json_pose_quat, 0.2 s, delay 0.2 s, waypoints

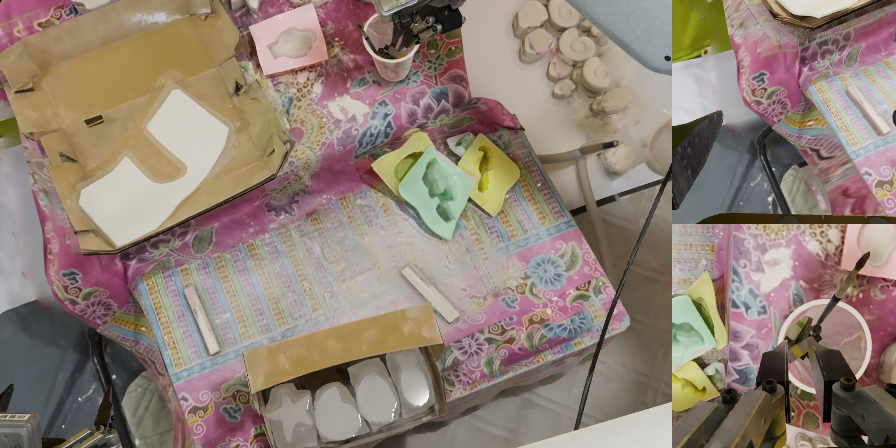R 602 -140 211, 14 24 -96, 96 19 18, 14. L 309 326 185, 79 -22 -57, -28 -96 -1, 101. Camera 104 84 1004, 34 -10 -93, -27 -96 0
{"right": {"position": [0.602, -0.140, 0.211], "rotation": [0.021, -0.622, -0.770, -0.137], "gripper": 0.014}, "left": {"position": [0.309, 0.326, 0.185], "rotation": [0.060, 0.876, -0.128, 0.462], "gripper": 0.101}}

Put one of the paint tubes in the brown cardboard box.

{"right": {"position": [0.630, -0.135, 0.220], "rotation": [0.014, -0.603, -0.795, -0.067]}}
